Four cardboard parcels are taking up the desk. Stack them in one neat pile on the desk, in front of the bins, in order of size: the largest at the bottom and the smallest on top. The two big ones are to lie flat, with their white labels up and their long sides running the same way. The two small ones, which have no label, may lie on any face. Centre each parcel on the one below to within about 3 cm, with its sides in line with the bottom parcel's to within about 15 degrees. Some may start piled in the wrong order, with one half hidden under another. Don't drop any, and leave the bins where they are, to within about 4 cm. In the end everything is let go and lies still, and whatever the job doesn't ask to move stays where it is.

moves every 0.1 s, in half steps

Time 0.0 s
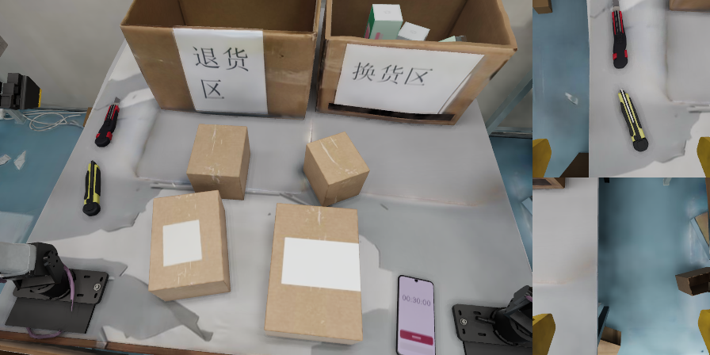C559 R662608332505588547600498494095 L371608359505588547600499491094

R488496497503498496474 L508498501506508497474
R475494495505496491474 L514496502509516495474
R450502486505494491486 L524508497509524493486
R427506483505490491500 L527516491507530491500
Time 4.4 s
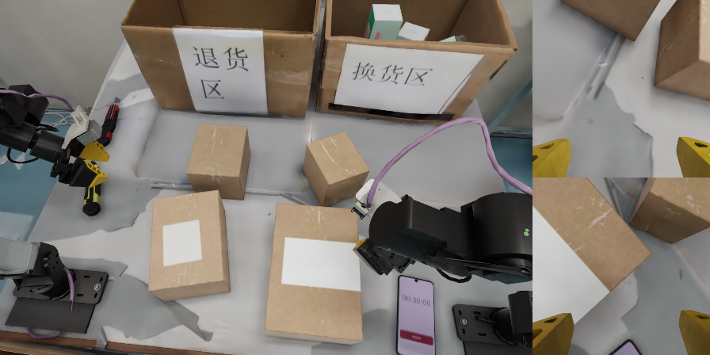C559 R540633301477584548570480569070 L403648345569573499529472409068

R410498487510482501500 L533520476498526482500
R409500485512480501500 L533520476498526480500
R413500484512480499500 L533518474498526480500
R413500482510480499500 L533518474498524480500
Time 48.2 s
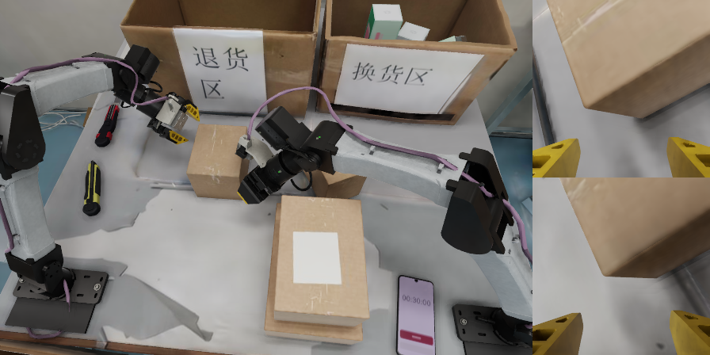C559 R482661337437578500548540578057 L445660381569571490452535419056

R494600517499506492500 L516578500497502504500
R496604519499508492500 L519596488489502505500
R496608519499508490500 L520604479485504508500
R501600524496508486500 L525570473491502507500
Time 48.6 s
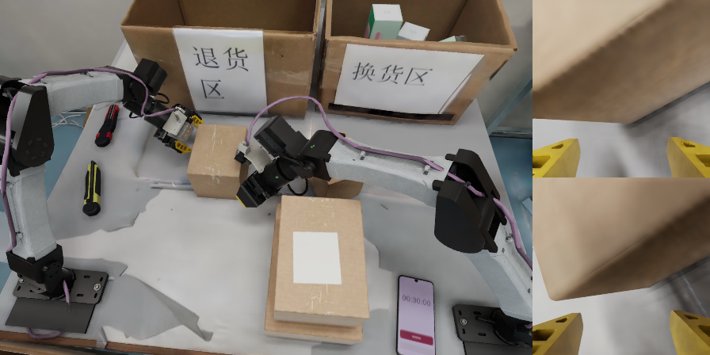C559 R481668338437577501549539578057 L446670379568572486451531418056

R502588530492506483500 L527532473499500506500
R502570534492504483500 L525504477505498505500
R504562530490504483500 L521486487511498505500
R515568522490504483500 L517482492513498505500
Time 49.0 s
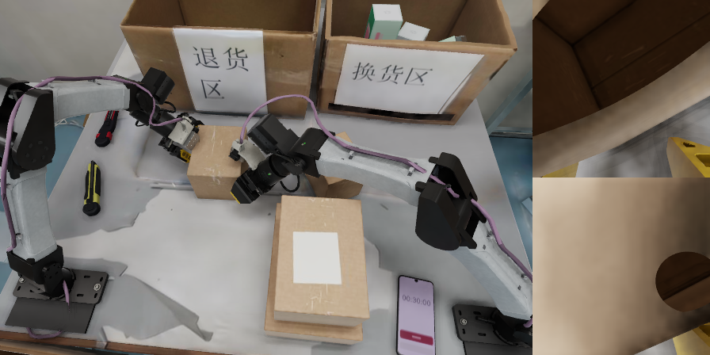C559 R477670342437578501549539578057 L449672375567573486451529418056

R516566516490502483500 L517488490508500503500
R515566520492504487500 L517496488
R511564521495504489500 L518496484
R508558531499508492500 L523496475500506498500
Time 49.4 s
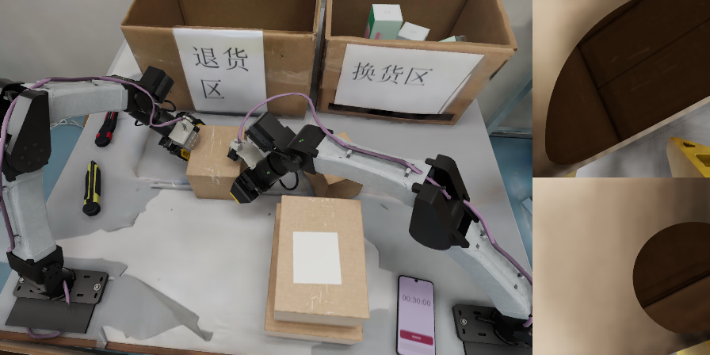C559 R477670342438579499548539579057 L449671375566574489452531418056

R503552540502510496500 L528494466496510497500
R495526555511512505500 L533494456491514495500
R486500568518516512500 L539494443485518492500
R479482577522518517500 L544494434483520490500
R472454588527518525500 L549488423476522487500
R465428597534520532500 L554482411472524483500
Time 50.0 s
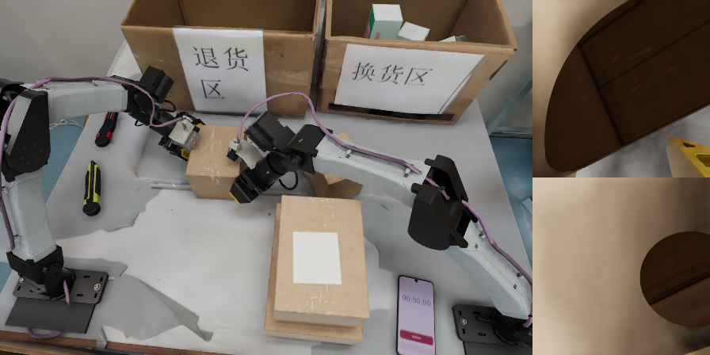C559 R476670342438579499547538579057 L449671375566574489453530417056

R462414603537520536500 L557480404470526482500
R470432600532520530500 L560460410473526479500
R478448597527522523500 L563442418479526476500
R482428597525526523500 L564430418479526476500
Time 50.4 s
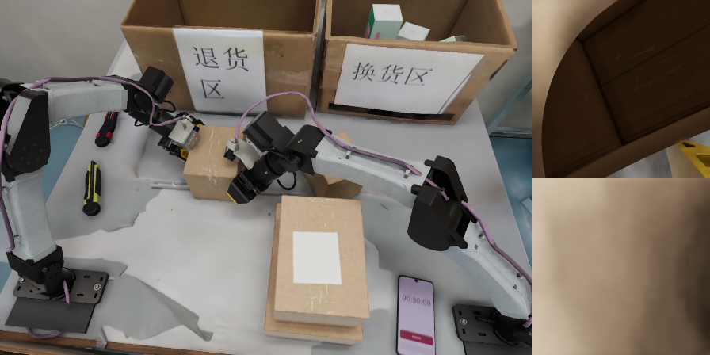C559 R475668341436577499545538581057 L449671375566574488453528416056

R485412594525528525500 L564420418479528476500
R482408587525528527500 L566408411479528476500
R480400581528530531500 L567398403477528475500
R480408581528530531500 L565408405479528474500
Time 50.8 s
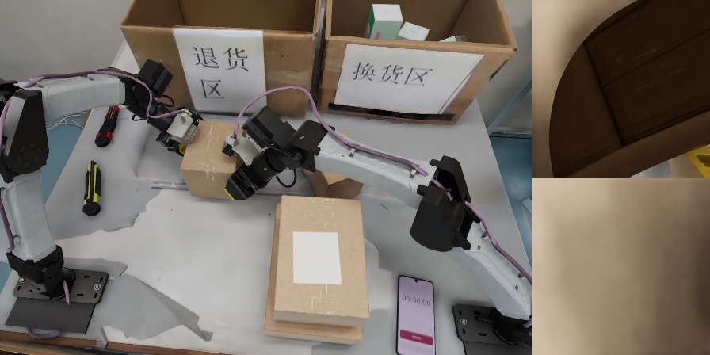C559 R474664341435576499544539581057 L449667374566574486453526416056

R489402572525532527500 L566392399477528473500
R490416582525530525500 L563410406479528474500
R497408575525532521500 L561394402477526475500
R504394566523534519500 L560372396477526473500
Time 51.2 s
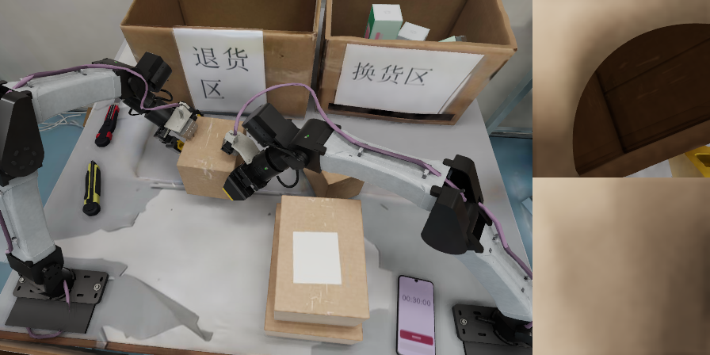C559 R474656337432574501545540580057 L451658371567572482452524416056

R505406570523534519500 L560384400477526473500
R503424576522532517500 L557402408478526472500
R505420570520532518500 L555394405477524473500
R507410558520532516500 L558376396477526473500
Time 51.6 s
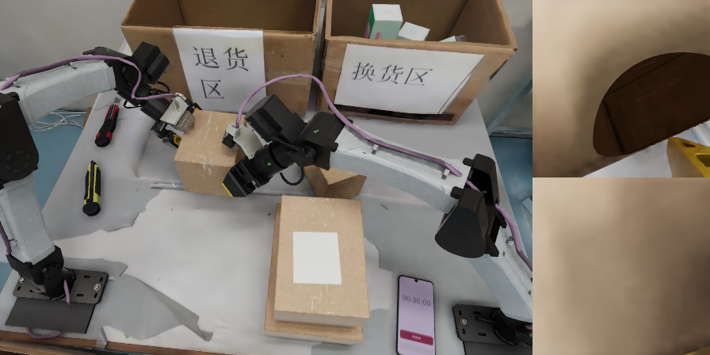C559 R475647335431573503546540579057 L452650368568571479451522416056

R505418560520532516500 L558384400478524472500
R504432566520530516500 L556400411482524472500
R503426560518530516500 L553388405480522472500
R506414548518532516500 L558374398480524470500
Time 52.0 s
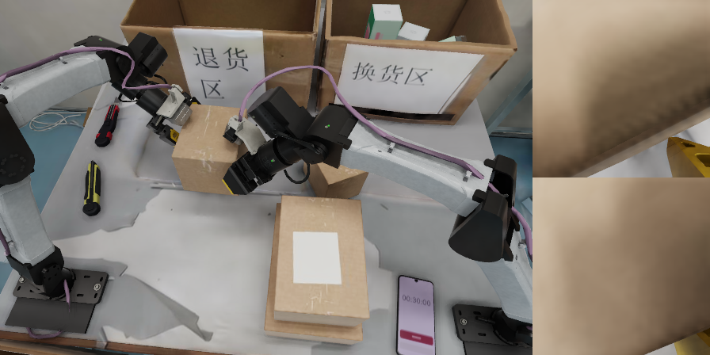C559 R477639332430572505548540578057 L454641364569569476449521416056

R504424550518530514500 L559384402484524472500
R501440556518528514500 L553400409484522472500
R502432550518528514500 L553388403482522468500
R507418539520530516500 L560372394482522466500
